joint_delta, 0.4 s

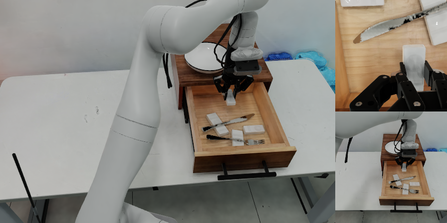R joints 47 94 293 49 165 -82 -134, 601 -16 118, 0 0 -100, -43 90 0, 30. Camera -179 -82 863, 63 24 -74, 36 -93 0

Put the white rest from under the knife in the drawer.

R479498491568492583510470
